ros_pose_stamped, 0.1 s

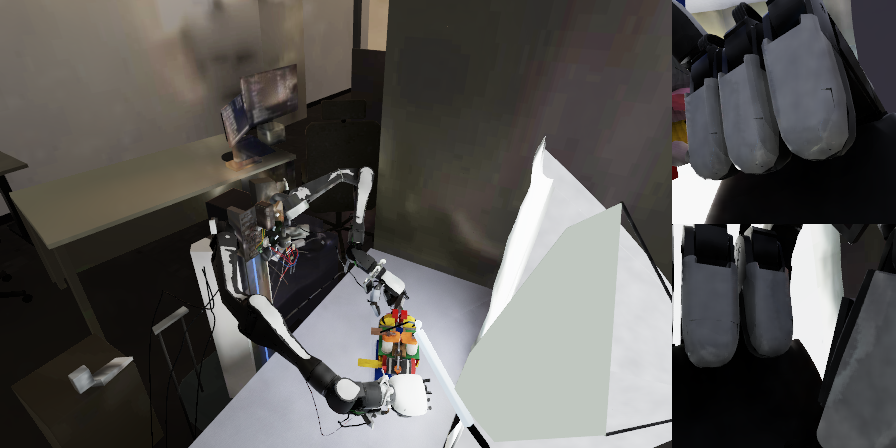R 581 -165 172, -36 78 -52, -91 -42 0, 35, tips 33 104 76, 35 44 80, 22 77 10, 38 76 -3, 52 74 -17. L 400 134 93, 29 -80 -53, 90 42 -15, 30, tips 32 -97 75, 33 -40 76, 21 -71 12, 35 -70 -1, 51 -70 -13. Camera 782 -809 1092, -45 72 -53, 85 53 0
right_pose: {position: {x: 0.5815, y: -0.1650, z: 0.1717}, orientation: {x: -0.733, y: 0.469, z: 0.415, w: 0.264}}
right_gripper: {position: 0.0347}
right_thumb: {thumb_x: 0.0327, thumb_y: 0.1039, thumb_z: 0.0756}
right_index: {index_x: 0.0353, index_y: 0.0436, index_z: 0.0804}
right_middle: {middle_x: 0.0223, middle_y: 0.0773, middle_z: 0.0097}
right_ring: {ring_x: 0.0382, ring_y: 0.0757, ring_z: -0.0031}
right_little: {little_x: 0.0518, little_y: 0.0741, little_z: -0.0174}
left_pose: {position: {x: 0.3997, y: 0.1343, z: 0.0934}, orientation: {x: 0.438, y: 0.756, z: -0.314, w: 0.373}}
left_gripper: {position: 0.0304}
left_thumb: {thumb_x: 0.0324, thumb_y: -0.0967, thumb_z: 0.0746}
left_index: {index_x: 0.0333, index_y: -0.0400, index_z: 0.0764}
left_middle: {middle_x: 0.0212, middle_y: -0.0709, middle_z: 0.0116}
left_ring: {ring_x: 0.0355, ring_y: -0.0699, ring_z: -0.0007}
left_little: {little_x: 0.0511, little_y: -0.0696, little_z: -0.0126}

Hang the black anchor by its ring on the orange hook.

right_pose: {position: {x: 0.5752, y: -0.1624, z: 0.1598}, orientation: {x: -0.721, y: 0.481, z: 0.426, w: 0.259}}
right_gripper: {position: 0.0000}
right_thumb: {thumb_x: 0.0327, thumb_y: 0.1041, thumb_z: 0.0756}
right_index: {index_x: 0.0353, index_y: 0.0435, index_z: 0.0804}
right_middle: {middle_x: 0.0223, middle_y: 0.0773, middle_z: 0.0098}
right_ring: {ring_x: 0.0383, ring_y: 0.0757, ring_z: -0.0031}
left_pose: {position: {x: 0.3996, y: 0.1346, z: 0.0932}, orientation: {x: 0.438, y: 0.756, z: -0.313, w: 0.372}}
left_gripper: {position: 0.0353}
left_thumb: {thumb_x: 0.0325, thumb_y: -0.0960, thumb_z: 0.0744}
left_index: {index_x: 0.0334, index_y: -0.0408, index_z: 0.0762}
left_ring: {ring_x: 0.0355, ring_y: -0.0699, ring_z: -0.0006}
